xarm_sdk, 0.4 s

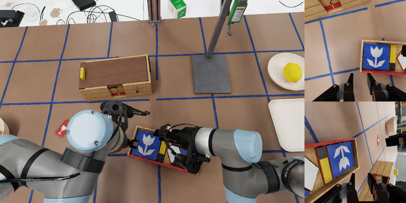R 357 -9 116, 27 73 -63, 30 56 78, 29. L 326 117 150, 14 -1 -99, -20 -98 -2, 30. Camera 177 -12 798, 42 4 -91, -2 -100 -5
right.set_servo_cartesian([357.0, -8.5, 115.7, 129.0, -3.8, 156.5])
right.set_gripper_position(276)
left.set_servo_cartesian([326.1, 117.0, 150.2, -178.8, -8.1, -11.7])
left.set_gripper_position(286)

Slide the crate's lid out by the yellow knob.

right.set_servo_cartesian([374.0, -4.4, 122.8, 133.1, -5.5, 151.7])
right.set_gripper_position(270)
left.set_servo_cartesian([355.8, 137.4, 155.9, -178.3, -11.5, -10.3])
left.set_gripper_position(291)
